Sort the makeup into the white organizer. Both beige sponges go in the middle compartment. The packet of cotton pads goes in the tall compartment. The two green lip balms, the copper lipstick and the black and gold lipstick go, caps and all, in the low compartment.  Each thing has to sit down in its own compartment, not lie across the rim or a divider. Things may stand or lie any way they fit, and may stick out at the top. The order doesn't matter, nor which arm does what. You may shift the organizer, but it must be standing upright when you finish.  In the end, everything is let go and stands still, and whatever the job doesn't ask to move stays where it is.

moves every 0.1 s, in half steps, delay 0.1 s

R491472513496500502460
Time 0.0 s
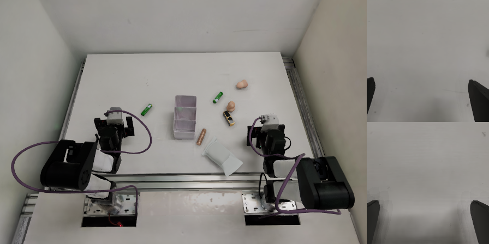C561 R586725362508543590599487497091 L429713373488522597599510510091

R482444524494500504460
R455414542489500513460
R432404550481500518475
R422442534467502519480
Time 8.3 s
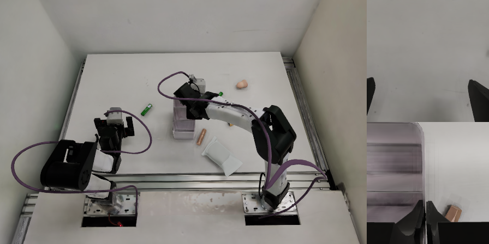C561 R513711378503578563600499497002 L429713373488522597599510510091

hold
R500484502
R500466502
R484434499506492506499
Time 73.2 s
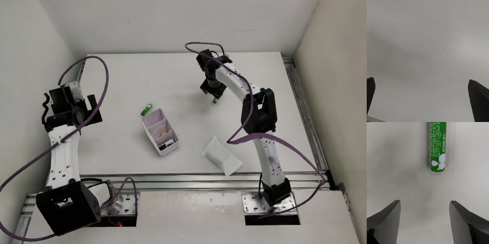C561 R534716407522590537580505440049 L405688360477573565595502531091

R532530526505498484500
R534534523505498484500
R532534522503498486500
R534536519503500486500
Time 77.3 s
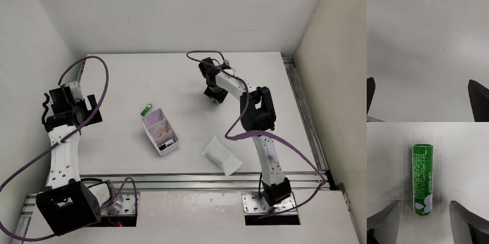C561 R541729410530588538581498442049 L405688360477573565595502531091

R496520502502502502492
R496518502502502502482
R496514502502502502487
R496514502502502502491
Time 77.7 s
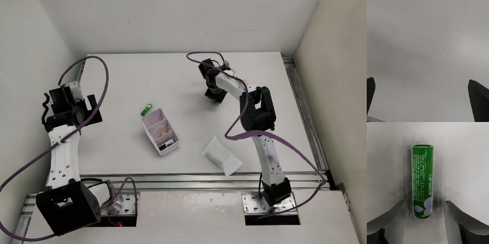C561 R541730410530587538581498442034 L405688360477573565595502531091

R496514500
R496512500
R496508500
R496506500500500500471
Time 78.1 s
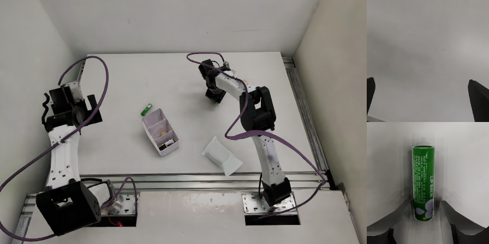C561 R541731411530587539581499441029 L405688360477573565595502531091

R498506498498500500471
R498506496498500498482
R500506496498500498483
R500506496498500498483
R500504496
R500504496
R500504496
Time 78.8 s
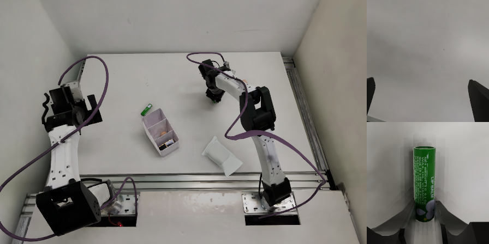C561 R541731411530587539580500440018 L405688360477573565595502531091

R500504496
R500504498
R500504498
R500504498
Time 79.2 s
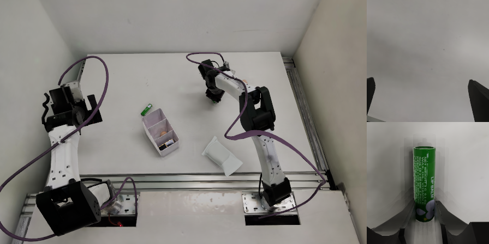C561 R541731411530587539580499440018 L405688360477573565595502531091

R500504496
R500504498
R500504498
R500504498
R500504498
R500504498
R500504498
R500504498
R500504498
R500504498
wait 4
R498480494498500504490
R495456492497500508490
R486446481495500512490
R476436474495502518490
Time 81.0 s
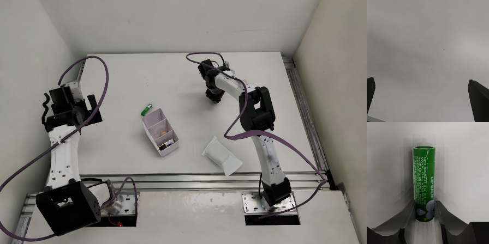C561 R541731410530588537580498441018 L405688360477573565595502531091

R461426465498504524490
R444416448496506530490
R430404433495506537490
R442406446500506530490
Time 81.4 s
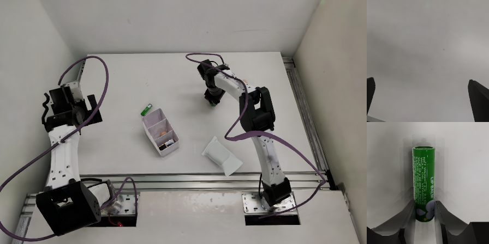C561 R536730404524592530579499439018 L405688360477573565595502531091

R444400450503508532490
R446398454503510532490
R443400444499512534490
R452406456500510530490
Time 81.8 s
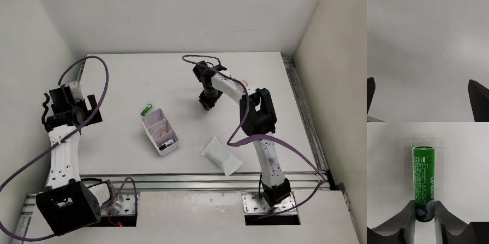C561 R528725395515596524578503437018 L405688360477573565595502531091

R448406450500510530490
R446406446498512530490
R441402439494512531490
R450406450498510526490
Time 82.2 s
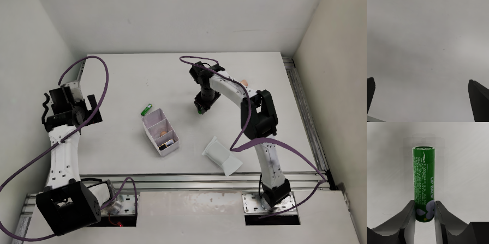C561 R521720387506598517574507433018 L405688360477573565595502531091

R450406448496510526490
R448402448494512529490
R443396440492514531490
R450398454496512528490
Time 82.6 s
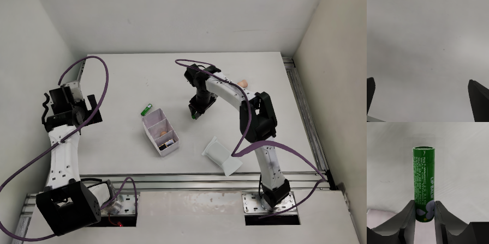C561 R513717378500600509571506430018 L405688360477573565595502531091

R446392450496514528490
R444390450494514529490
R439390441490516531490
R448396450494512527490
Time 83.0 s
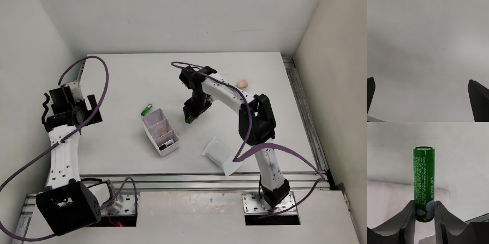C561 R506712370493600501567505426018 L405688360477573565595502531091

R448396446492514527490
R447394444490514527490
R443390436486516527490
R454398446490512525490
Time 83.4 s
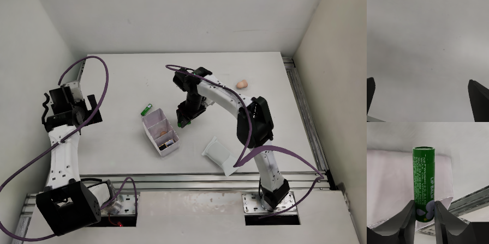C561 R498708362487599492563502422018 L405688360477573565595502531091

R451398442488514523490
R449402440484514523490
R442400432482516524490
R456412445486512521490
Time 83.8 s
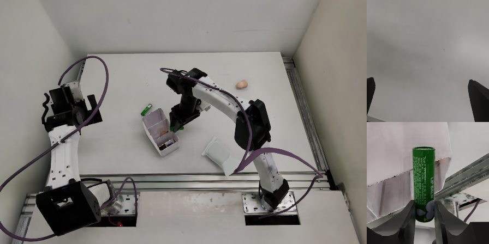C561 R490702354481597485559498419018 L405688360477573565595502531091

R468434456487510517490
R481448469489510515490
R486456481493510513490
R489466485493508513490
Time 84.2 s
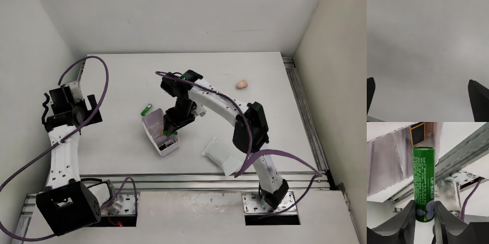C561 R485698347477595478556494417018 L405688360477573565595502531091

R491494487495506512490
R493518489497504512490
R494512494499504514490
R488500501505502518490
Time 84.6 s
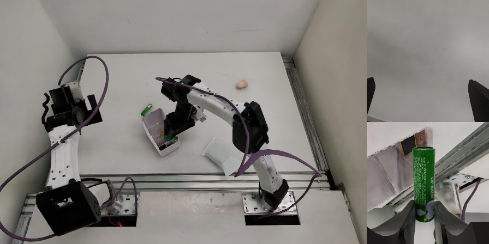C561 R485705345479594473553488416018 L405688360477573565595502531091

R487492507509502517490
R488492505509502515490
R489484507509502517490
R489478507509502517490
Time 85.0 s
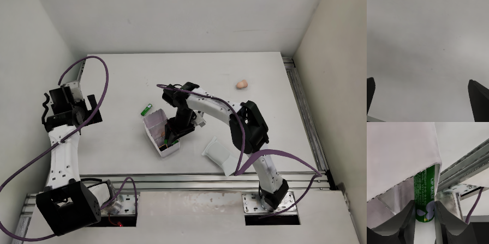C561 R485713344478594472553488416018 L405688360477573565595502531091

R489474507509502515490
R489468507509502515490
R489466507507502515490
R491472507507502515490
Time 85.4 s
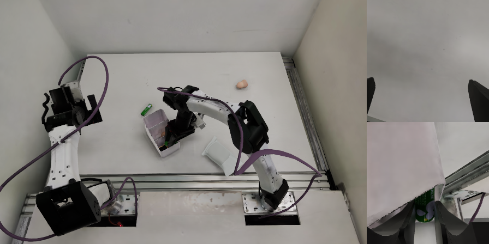C561 R486716344478594473553488416018 L405688360477573565595502531091

R489476507507502513490
R491476507507502513490
R491476509507502511490
R491474509507502511490
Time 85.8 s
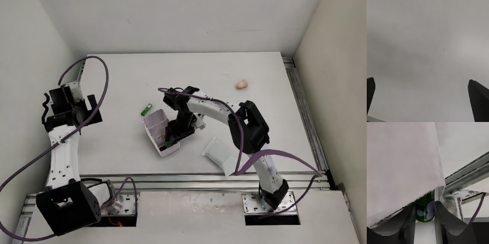C561 R485716344476593473553489416018 L405688360477573565595502531091

R491474509507502511490
R491474509507502511490
R491474509507502511490
R491474509507502511490
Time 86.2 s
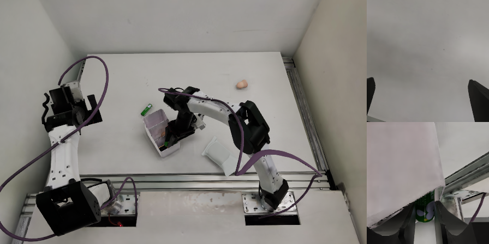C561 R485716344476593473553490416018 L405688360477573565595502531091

R491474509507500509490
R493476509505500510490
R493476507505500508490
R496478506504500506490
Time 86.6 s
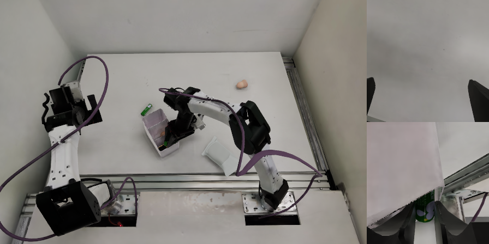C561 R485716344474593474553492416018 L405688360477573565595502531091

R498478502
R502482500
R504490496
R504496496
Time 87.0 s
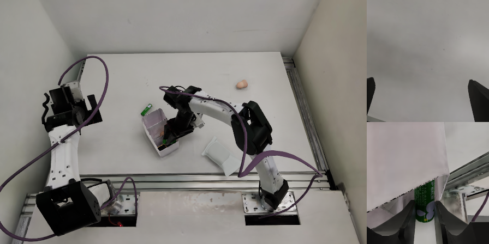C561 R483713345471593477553496415018 L405688360477573565595502531091

R504500496
R504500498
hold
hold
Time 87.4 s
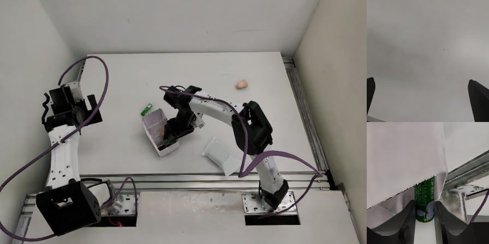C561 R484713345471593477553495416018 L405688360477573565595502531091

hold
hold
hold
hold
